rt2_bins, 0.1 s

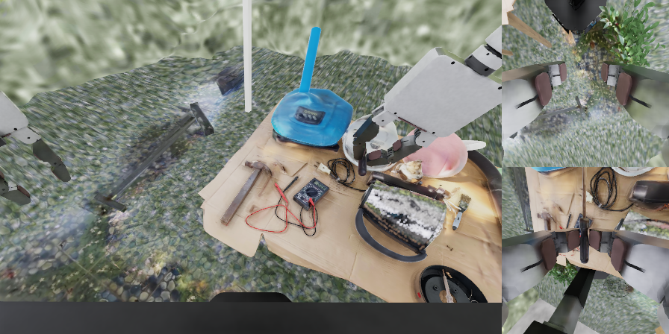R 471 -312 925, 10 30 -95, -32 -89 -31, 19. L 390 545 898, -14 -16 -98, -72 69 -1, 83. Base. Head 0 50. Camera 62 -2 1373, 64 0 -77, 0 -100 0

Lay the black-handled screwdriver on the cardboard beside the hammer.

0 128 128 128 128 128 128 208 128 128 128 128 128 128 49 129 131 130 128 128
